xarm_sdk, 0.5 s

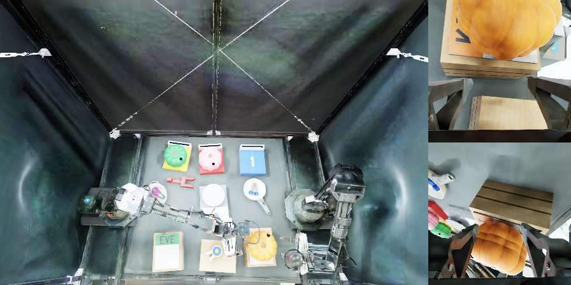R -179 -307 131, 27 63 -73, -94 0 -34, 61. L -173 -123 120, -26 -63 -73, -94 -3 35, 65. Camera -227 4 1244, 44 0 -90, 1 -100 1
right.set_servo_cartesian([-179.5, -306.9, 130.9, -155.0, 36.2, -74.8])
right.set_gripper_position(802)
left.set_servo_cartesian([-173.1, -123.3, 120.3, 154.5, -35.5, -72.8])
left.set_gripper_position(850)

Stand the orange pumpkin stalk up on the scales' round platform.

right.set_servo_cartesian([-178.7, -300.1, 130.7, -154.3, 36.6, -74.7])
right.set_gripper_position(812)
left.set_servo_cartesian([-175.5, -130.2, 126.0, 154.3, -36.3, -73.2])
